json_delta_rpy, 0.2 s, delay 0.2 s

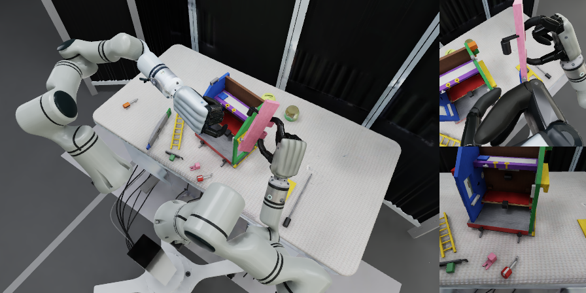R 322 -179 353, 28 96 5, 40 -16 90, 63, tips -20 86 122, -33 139 137, -29 87 77, -41 86 60, -60 81 54. L 252 -85 399, 52 -45 -73, -66 -75 0, 31, tips 17 93 114, 42 118 138, 36 84 80, 48 85 63, 64 81 53. Camera -136 -338 976, 46 31 -83, 57 -82 0

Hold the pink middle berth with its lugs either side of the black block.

{"right": {"position": {"x": -3.6, "y": 5.7, "z": 6.0}, "rotation": {"roll": 0.0, "pitch": -1.8, "yaw": 0.7}, "grip": 0.17}, "left": {"position": {"x": -1.3, "y": -4.0, "z": 0.1}, "rotation": {"roll": -0.8, "pitch": 0.9, "yaw": 0.0}, "grip": 0.28}}
